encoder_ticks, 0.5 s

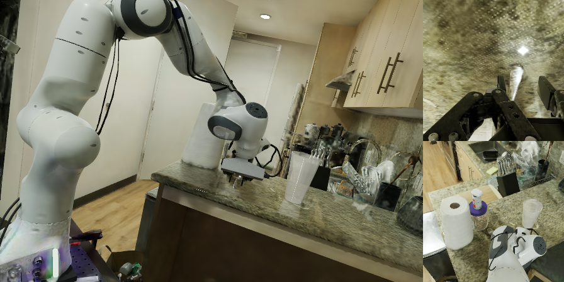R joints 5 9 -16 -126 56 147 -93, 622 -66 33, 44 32 -84, -58 81 0, 42. Camera -215 -656 352, 73 66 -19, 69 -69 23
2105,2154,1866,611,2684,3718,993,42

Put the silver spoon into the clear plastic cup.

2105,2180,1873,626,2705,3727,978,42
